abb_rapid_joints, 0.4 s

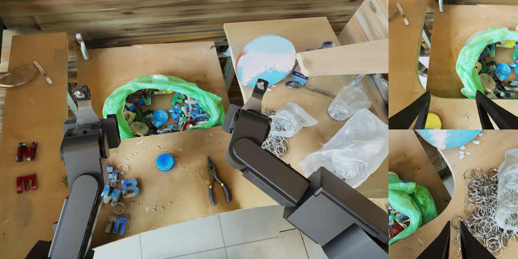R joints -53 21 63 -78 -44 -73 68, 581 -204 126, 49 -24 -84, -44 -90 0, 13. L joints 32 -5 -19 86 3 24 -74, 579 162 151, 68 7 -73, 10 -99 0, 60. Camera 272 20 750, 42 -13 -90, -10 -99 10
T_ROB_R: MoveAbsJ [-52.9,20.8,62.6,-77.6,-43.8,-73.0,67.7], vmax, fine, tool0;
T_ROB_R: g_MoveTo 12.8;
T_ROB_L: MoveAbsJ [32.0,-4.7,-19.1,85.6,3.5,24.0,-73.9], vmax, fine, tool0;
T_ROB_L: g_MoveTo 59.5;

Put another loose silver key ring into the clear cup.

T_ROB_R: MoveAbsJ [-49.9,20.4,60.6,-77.0,-45.0,-71.5,65.3], vmax, fine, tool0;
T_ROB_R: g_MoveTo 13.7;
T_ROB_L: g_MoveTo 60.0;
